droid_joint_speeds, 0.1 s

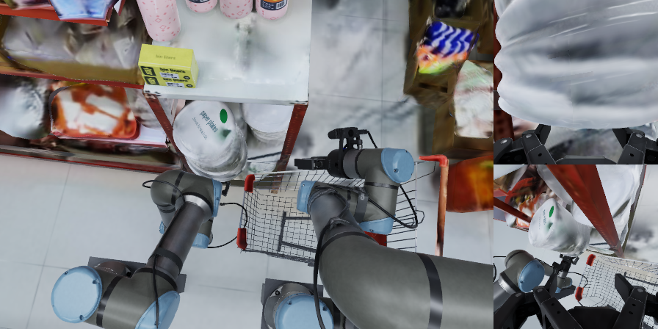R joints -93 -101 -140 -16 124 -15, 420 -254 -117, 24 54 -81, 33 -83 -45, 88. L joints -99 -217 -68 102 96 -1, 482 65 -545, 100 -6 -3, -6 -100 1, 88. Camera 88 -114 893, 28 3 -96, 12 -99 0

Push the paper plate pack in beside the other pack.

[0.00, 0.00, 0.00, 0.00, 0.00, 0.00, 0.00, -0.10, -0.02, -0.08, 0.09, 0.15, -0.01, 0.00]
